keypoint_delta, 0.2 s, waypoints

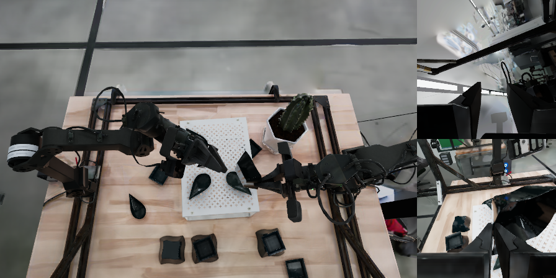R 130 621 139, -91 40 -4, 1 11 99, 1. L 26 493 144, 74 -27 -61, 44 88 15, 24. Camera 914, 0 92 39, 100 0 0

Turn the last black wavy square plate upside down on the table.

R499499501500499502500498493 L500500500498496500502504501
